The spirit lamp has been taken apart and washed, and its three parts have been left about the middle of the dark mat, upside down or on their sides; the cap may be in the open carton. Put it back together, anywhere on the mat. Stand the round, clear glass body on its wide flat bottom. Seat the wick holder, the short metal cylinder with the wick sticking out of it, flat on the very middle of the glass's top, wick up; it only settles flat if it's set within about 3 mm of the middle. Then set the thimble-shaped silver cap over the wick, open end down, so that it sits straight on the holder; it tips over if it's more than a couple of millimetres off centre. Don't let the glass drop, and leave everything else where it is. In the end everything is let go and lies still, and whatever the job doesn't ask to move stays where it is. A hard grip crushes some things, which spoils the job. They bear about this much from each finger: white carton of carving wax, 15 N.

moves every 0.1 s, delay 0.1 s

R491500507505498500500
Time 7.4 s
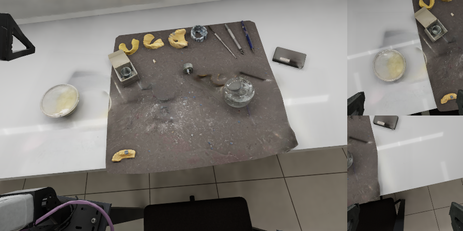C566 R596564292505588548599501487090 L420566316506589545599500486090

R483501514509495500500
R472504521514493500500
R467503526518492501500
R470501526519494501500
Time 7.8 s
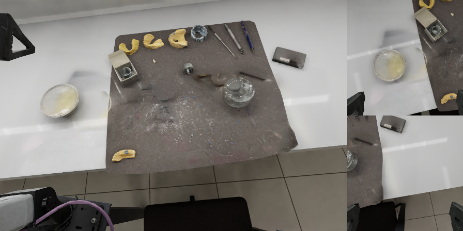C566 R591568295502585552600501493090 L420566316506589545599500486090

R471503526518495502500
R470507525517495502500
R468511524516494502500
R468513523516494502500
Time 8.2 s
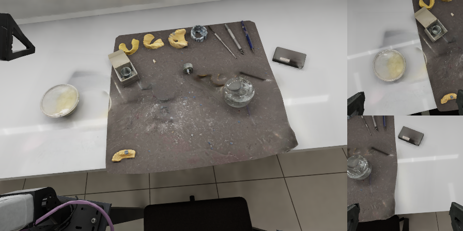C566 R580574300495578562600503503090 L420566316506589545599500486090

R468512524517494502500
R469511524518495501500
R479501520515497501500
R480500520516497502500
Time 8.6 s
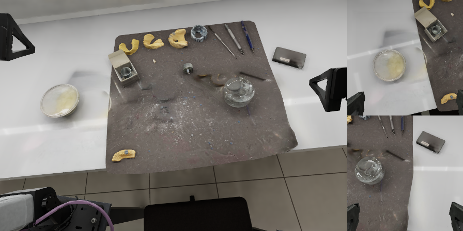C566 R569584304488572568599504513090 L420566316506589545599500486090

R478502521516497502500
R471512520516495502500
R468515520515494502500
R470513523516494503500
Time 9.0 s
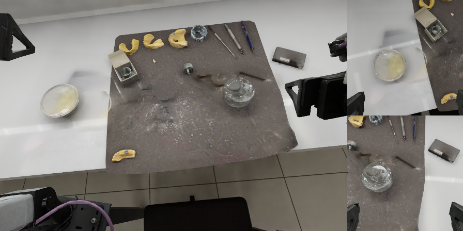C566 R561591307483566573598503520090 L420566316506589545599500486090

R472510524516495503500
R472511524516495503500
R471511523517494503500
R475507521515495503500
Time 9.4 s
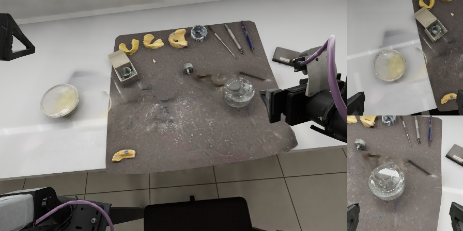C566 R552602311476560577596502528090 L420566316506589545599500486090

R476508520514495503500
R477506520514496503500
R480505517512496502500
R484505514510497502500
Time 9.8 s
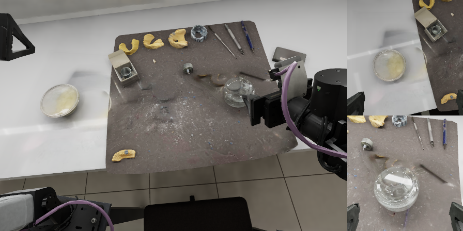C566 R545612315471555578594502534090 L420566317506589545599500486090

R487501514510498502500
R488502512508498501500
R489504510506498500500
R492502508505498500500
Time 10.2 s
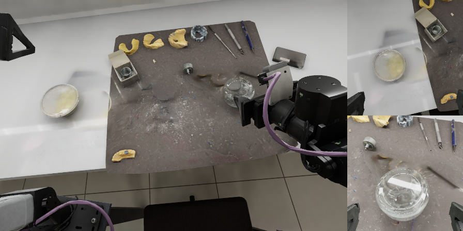C566 R542616318468552580593501536090 L420566317506589545599500486090

R493501507505498500500
R494500506504499500500
R494501505503499500500
R495503504
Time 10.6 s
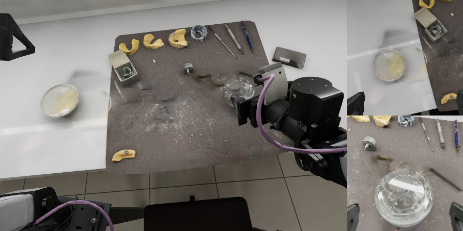C566 R541618319468551580593501537090 L420566317506589545599500486090

R495504505502499499500
R496502504
R496499504
R496495504
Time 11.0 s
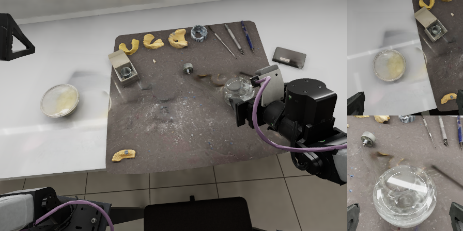C566 R541620319468552579593501537090 L420566317506589545599500486090

R496495503
R497496503
R496496503
R497496503
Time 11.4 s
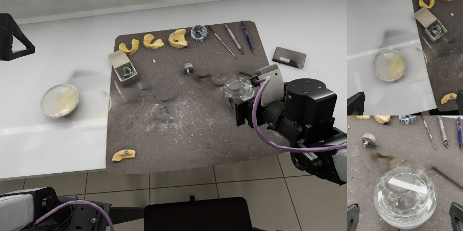C566 R540620320468551580593501537090 L420566317506589545599500486090

R498497502
R500497502
R500498502
R500498501
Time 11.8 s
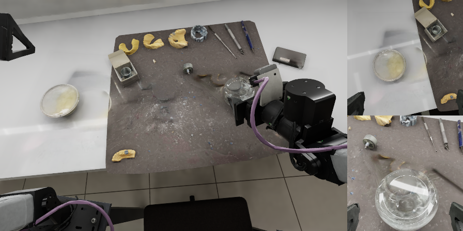C566 R540619320468550580593500538090 L420566317506589545599500486090

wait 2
R500501504
R500503507
R499505511
R498507513502500501500
R497509514
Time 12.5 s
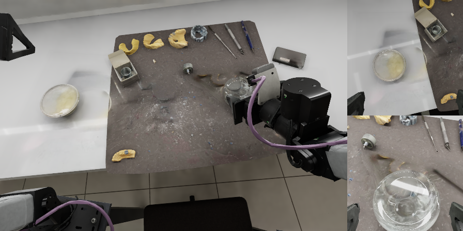C566 R539621322468550580593499538090 L420566317506589545599500486090

R497510513
R498506511
R498502510
R498501508502500501500
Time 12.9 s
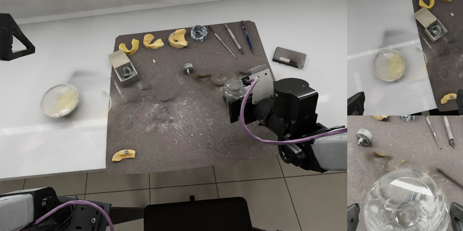C566 R538626325468550580593499538090 L420566317506589545599500486090

R499503508
R500505506
R500507505499500500500
R500507504
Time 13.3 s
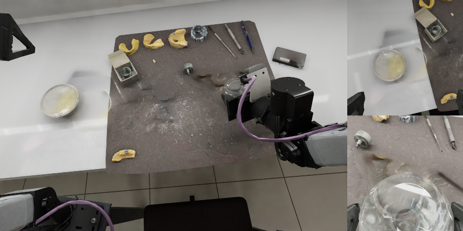C566 R537627326468549581593499538090 L420566317506589545599500486090

R501505504
R501503503
R501502502
R501500502500500501492
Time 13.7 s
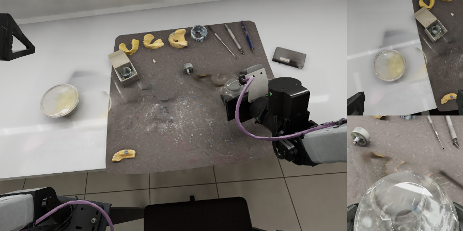C566 R537629327468550580593499538090 L420566317506589545599500486090

R502501501499500501492
R502501500499500500484
R502501500499500500484
R501501500499500500492
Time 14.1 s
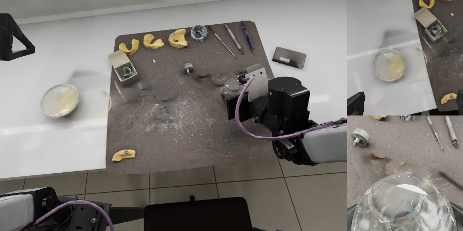C566 R537628327468550581593499538083 L420566317506589545599500486090

R501501500499500500492
R501501500499500500492
hold
hold
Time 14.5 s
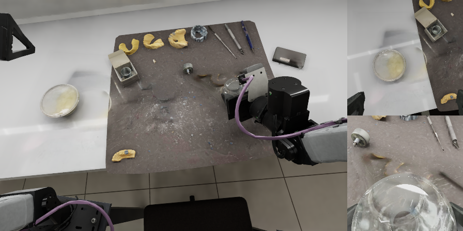C566 R537628328468550580593499538083 L420566317506589545599500486090

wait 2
R501496498498500500490
R501491496497501500490
R501487493492502503490
R501484492489504506490
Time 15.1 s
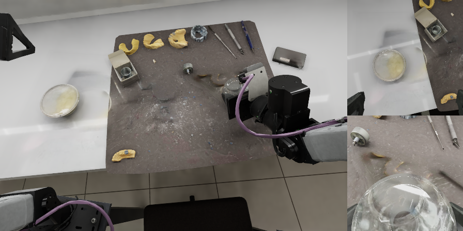C566 R537628327468552579593500538083 L420566317506589545599500486090

R498481495486507512490
R495480498485509516490
R492479499484510519490
R492480498483511520490
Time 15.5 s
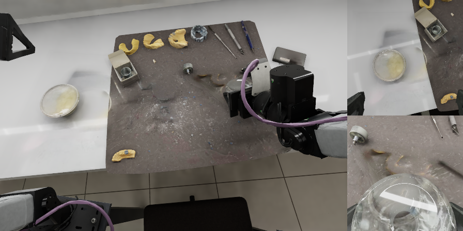C566 R538626325469562572594512531083 L420566317506589545599500486090

R491479497482511521490 L504500514504501498500
R490478497482511521490 L509499529508502496500
R489478497484510520490 L515500541512503494500
R488479497486509518490 L521502547514504492500
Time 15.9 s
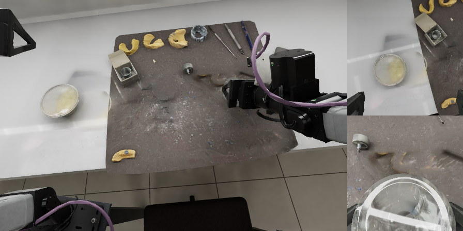C566 R536622325465570562593534514083 L421566322508587550599500485090

R489480496488508517490 L524501548515505491500
R489479497489508516490 L528502546516505489500
R489478499490508516490 L532504544516506489500
R488476501490508516490 L535507542515507488500
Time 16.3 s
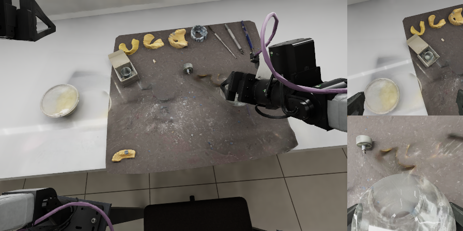C566 R534621324462574555590545502083 L427569332515580558598495481090

R488476501490507516490 L539507539515507487500
R488478501490507516490 L541507535515507487500
R488481499489507516490 L543507531515508487500
R488483498488507516490 L544506526515508486500
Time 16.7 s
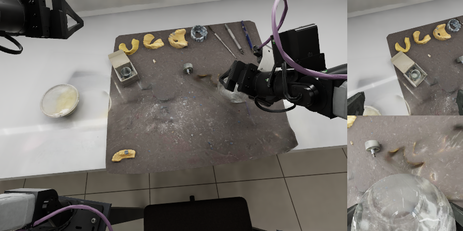C566 R532617324457575550583555489083 L438575341527572564596488473090

R487484498487507515490 L545507523515509485500
R487485499488507515490 L545507519514509485500
R486487499487506515490 L547506513514510485500
R487489498486506515490 L548504508514511484500
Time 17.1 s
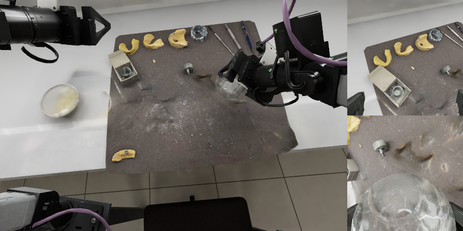C566 R530613324452575545575562476083 L450581345541562567591479464090

R487490498486506515490 L546503504514510484500
R487488498486507515490 L544502499513511484500
R486488498486507516490 L544501494513511484500
R486488499487506515490 L541500492512511484500
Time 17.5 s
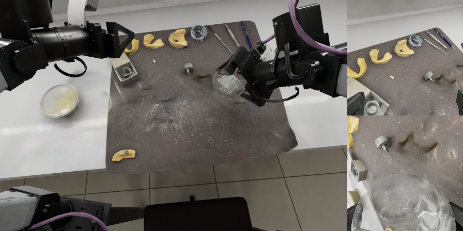C566 R528612324446575539565566462083 L463588344554551567584471454090

R486487499487506516490 L540499486512512484500
R486487498486506516490 L539497482511513484500
R486487498487506516490 L536496479511513484500
R486487498487506516490 L534494475510513484500
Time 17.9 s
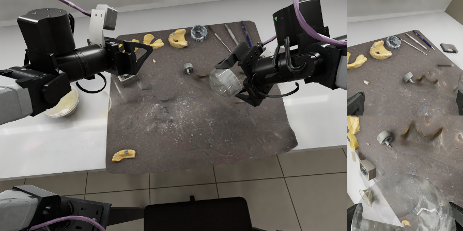C566 R525610323440573533554567449083 L474593338567539563574464443090

R485487498486506516490 L532494470510513484500
R485486499487505515490 L530493469510513484500
R485486500487505516490 L528492466509514485500
R485485499486505516490 L525492464508514485500
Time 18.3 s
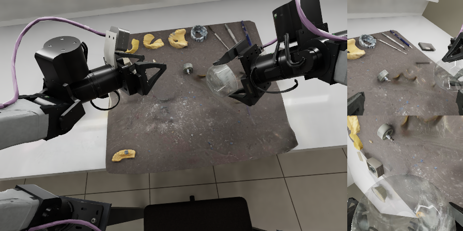C566 R522608323434569529540565436083 L484597327580526554560458432090

R486486498486505516490 L523490463507513485500
R484485499485506517490 L525493467506512487500
R484485498485506518490 L525494474504510490500
R485485499488505516490 L521493482504507492500
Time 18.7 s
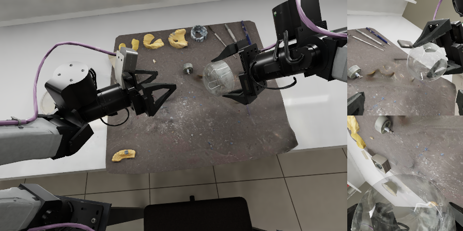C566 R520607323429565524529560425083 L490599317587518546549454426090

R484485501489505516490 L518494492503504494500
R485485501490504515490 L516496500503502496500
R485487501490504515490 L515499504502500498500
R487489500492502513490 L512495506503499498500
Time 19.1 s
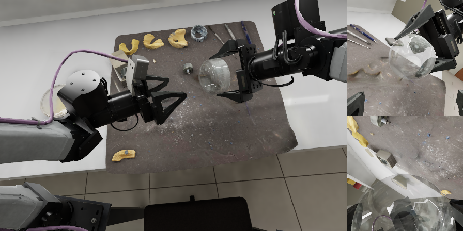C566 R517605323423560522516552416083 L496601313590516540543452424090

R487491499494501511490 L511491507503499498500
R488493497495500509490 L510491507503500498500
R488495496496500508490 L511493506503500498500
R490496495497499507490 L510496504
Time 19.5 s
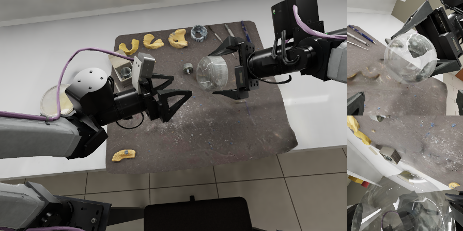C566 R516604324420556522509548413083 L498600315590515541543452423090

R491498495497499506490 L510497503
R492498494498498505490 L511494504502500498500
R492498494499497504490 L509492505503500498500
R492498494499497504490 L506492504503500498500
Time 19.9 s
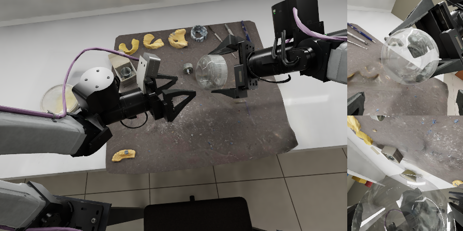C566 R516604324420555523507547412083 L501601315590516540543452423090

R492499494499497504490 L504493503502500498500
R493499494499497503490 L503494502
R494499495500498502490 L503494502
R496499497 L503494502
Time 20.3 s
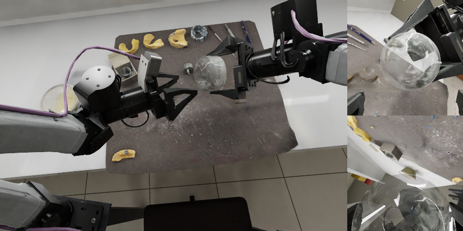C566 R515604323418553521507546412083 L501601315590515540543452423090

L503495502
L502496501
R501498501 L502498500
hold
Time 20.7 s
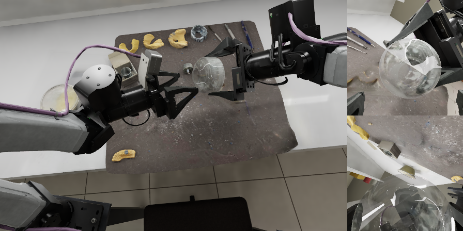C566 R514604322417552520508547412083 L501599316590514540542453422090

hold
hold
hold
hold
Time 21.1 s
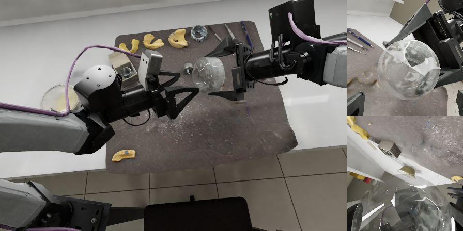C566 R514604322417552520508547412083 L502599316590513541542453422090

hold
L503500502
L507500503
L512501506
L515503507
L517505509
L516504508
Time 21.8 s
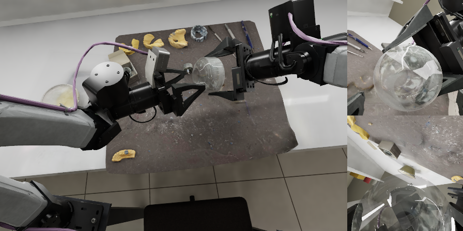C566 R514604322417552520508547412083 L506599318591513540541453422090

L513503507
L510502505
L508503505
L508503504
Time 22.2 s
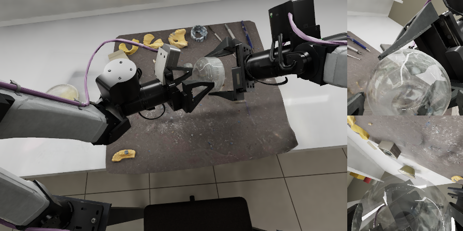C566 R514604322417552520508547412083 L511600320591513540541453422090

L507503504
L505502502
L505502502
L506502502
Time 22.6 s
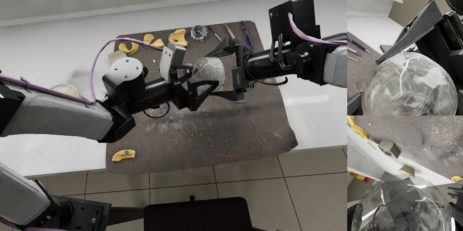C566 R514604322417552520508547412083 L513600321591513540541453422090

L505502502
L502503501
L500503501
L500503500
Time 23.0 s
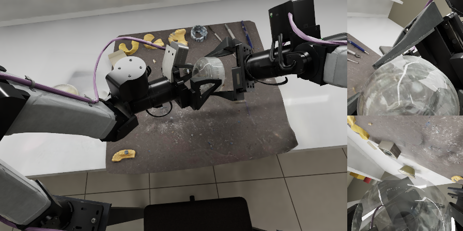C566 R514604322417553520508546412083 L515600321591513541541453422090

L500503500
L500503500499500500492
L500503500499500500492
L500503500499500500484
L500501499499501500484
L500502499499501500492
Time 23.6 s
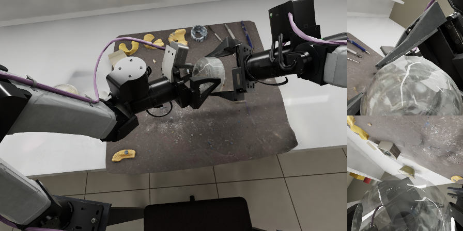C566 R514604322417553520508546412083 L514601322590513541542453422084

L500501500500500500492
L500501500500500500492
hold
hold
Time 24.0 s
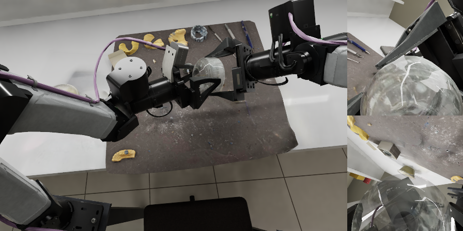C566 R514604322418553520508546412083 L514601322590513541542453422084

hold
R499499501500500500514
R499499501500500500507
R500499501500500500505
L500498499
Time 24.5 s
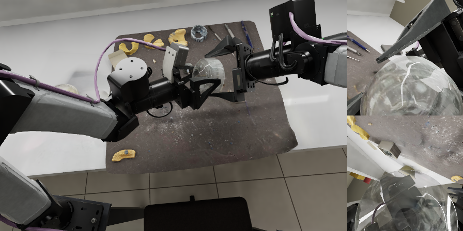C566 R514604322418553520508546412089 L514602322590513541542452423084

L500498499
L500498499
R506497498 L500498499
R513494494499499500500 L500498499
R521489490 L500498499
R529486488499497500500 L500497499
R530486489501497498500 L500498499
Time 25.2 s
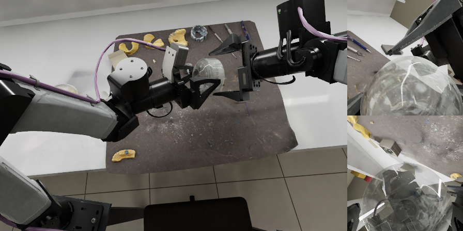C566 R517600321417552521508547412089 L514602322590514542543452423084

R528489490503496496500 L500498499
R519497488508493493500 L500497499
R513504488512491491500 L500497499
R509508488516489489500 L500497499
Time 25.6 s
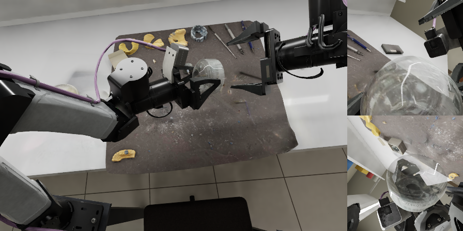C566 R525594321418552524511555417089 L514602322590514541543452423084

R509511490519490487500 L500496500
R510515490519490486500 L500496500
R511520489519491485500 L500496500
R510522491520491484500 L500496500
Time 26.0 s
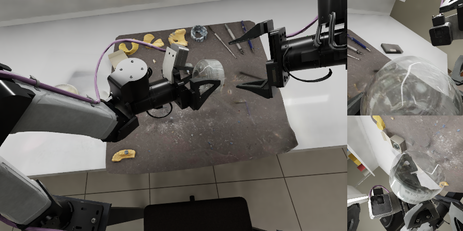C566 R527591319420553527524570433089 L514602322590514541543452423084

R510523491521491484500 L500496501
R509522492522491484500 L499501500499501504490
R509521493523491485500 L499505499497501509490
R507522493523491485500 L497513497494501516490
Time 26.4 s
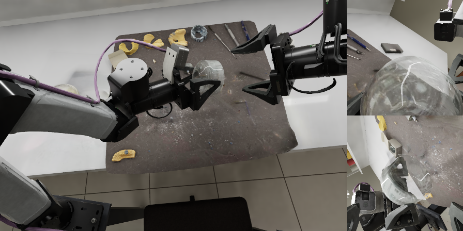C566 R529593317424556533538579452089 L514603321590516541543453423084

R505522493523490485500 L496517497493501521490
R504522493524490484500 L497518498492501524490
R503521492524490484500 L496520497492501527490
R503522492524490484500 L495522497492500528490
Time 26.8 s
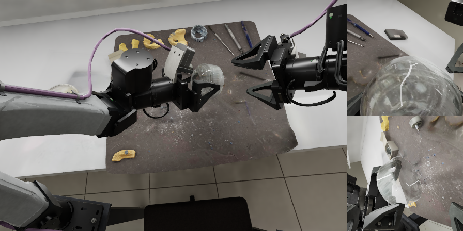C566 R531596315427556539550583476089 L514605320587532537549457424084

R503521493524490484500 L493524496492500529490
R503522494525490485500 L492526495492500530490
R503522493525490485500 L490526495492500530490
R502522493525491485500 L490527495492500531490
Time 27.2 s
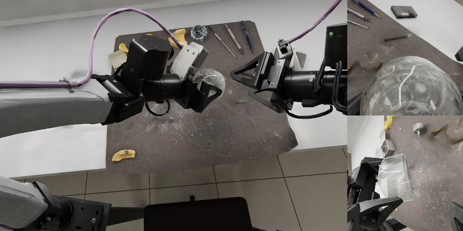C566 R532600312429554546562578504089 L515609319576556533557467425084

R501520494525491485500 L489530495491500531490
R501519494525491485500 L488536494490499532490
R502519495526491485500 L485540493489499534490
R502519494526491485500 L483540492489499534490
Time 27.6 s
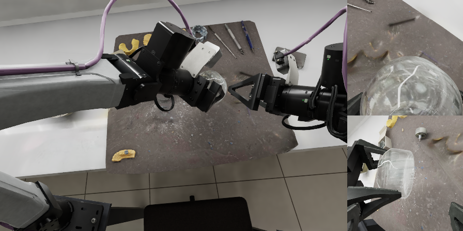C566 R532603310431551551568568525089 L516612319563572530562477425084

R501519494526491485500 L482537492490500534490
R500518494526491485500 L482536492491500533490
R500517494526491485500 L482535492491500533490
R501517494526491485500 L485536493491500530490
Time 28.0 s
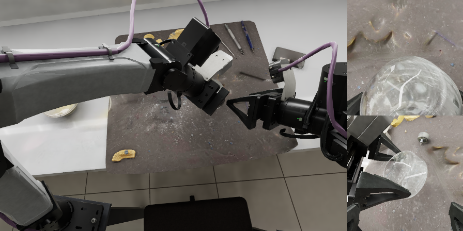C566 R532607307431546556572551547089 L516620319543587524565488425084

R501517494526491486500 L487536494492499527490
R501518494526491486500 L486533495494499520490
R500521494526492486500 L486530496496499513490
R500523493525492486500 L484525495497498510490
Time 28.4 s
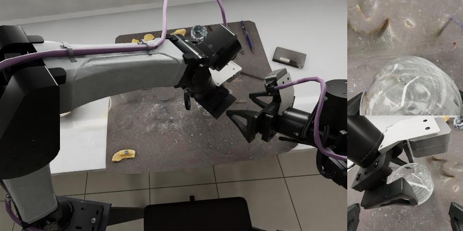C566 R532611305430538560571526566089 L518629318527594519565496424084

R499523492525492486500 L485522495497498509490
R500522493521493488500 L485521495497498509490
R500521493517495490500 L485520495497498509490
R501519493512496492500 L485518495497498508490
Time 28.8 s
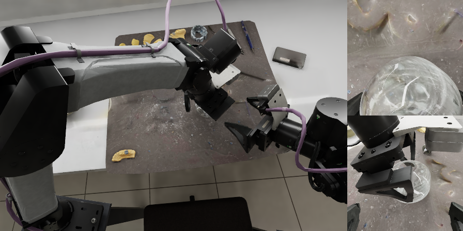C566 R532616304429534562567507574089 L518630319527594519565497424084

R501515493508497495500 L486516494497498508490
R501515493503499496500 L486515494496498508490
R501517492 L486515495496498508490
R502521490496500498500 L487513494496498507490
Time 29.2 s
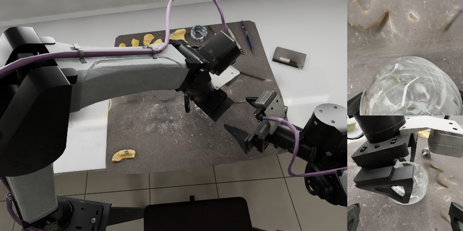C566 R532617304429530563566496575089 L517632318526595519565498424084

R502525489494500498500 L489509496497499506490
R502526489493500498500 L493503498499499503490
R502523489493500498500 L495502498499499503490
R502520489494500498500 L496502498
